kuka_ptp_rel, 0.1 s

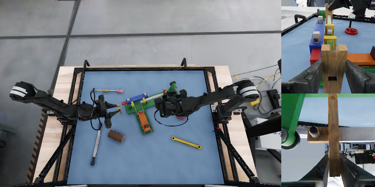R joints 4 93 53 -26 57 -118, 118 -127 140, 81 29 -50, -34 94 0, 12. L joints -11 68 7 43 -30 -9, 25 152 128, 32 -91 -26, -94 -33 0, 28. Camera -301 10 1031, 42 1 -91, 0 -100 -1

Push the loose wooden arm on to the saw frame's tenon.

R: PTP_REL {A1 0.10, A2 0.38, A3 0.38, A4 -0.12, A5 0.04, A6 0.18}
R: GRIP(0.0)
L: GRIP(0.0)
